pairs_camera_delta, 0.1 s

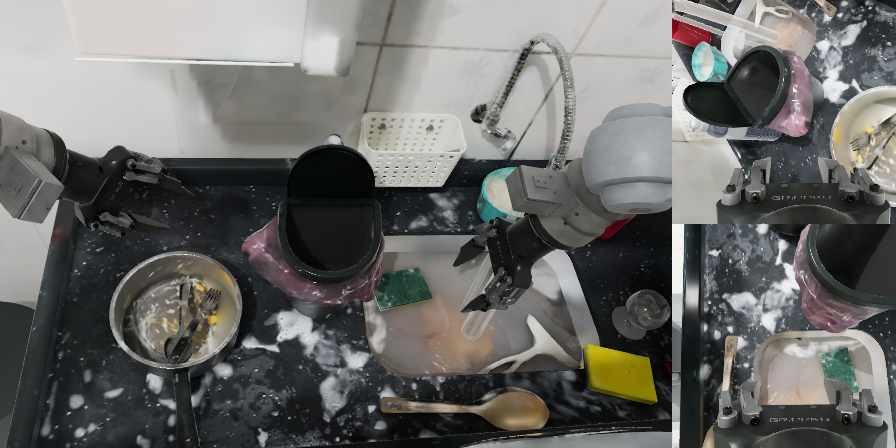R 169 84 759, -40 48 78, -6 -86 50, 65. L -199 -19 697, 47 20 86, -56 82 11, 50. Camera 853, 14 -55 -83

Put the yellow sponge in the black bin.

R: position x=+32 y=+13 z=+9 rotation rx=-1.8 ry=+4.0 rz=+1.2 grip=+5 | L: position x=+0 y=+0 z=+0 rotation rx=+0.0 ry=+0.0 rz=+0.0 grip=+1
